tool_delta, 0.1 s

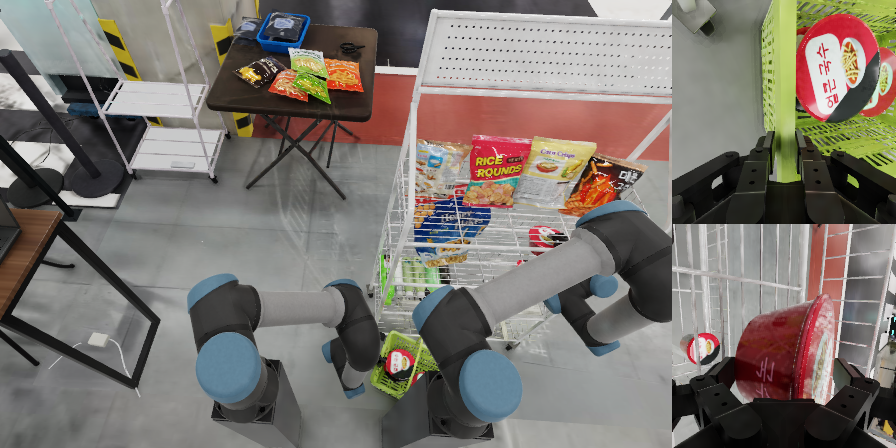R 791 1152 689, -2 61 79, 0 -79 61, 84. L 209 1661 409, 34 93 -17, 83 -38 -41, 17. Camera 1849, 2 83 56, 100 -2 0

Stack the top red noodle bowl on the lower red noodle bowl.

R500501499500499499491 L500500500500500500483
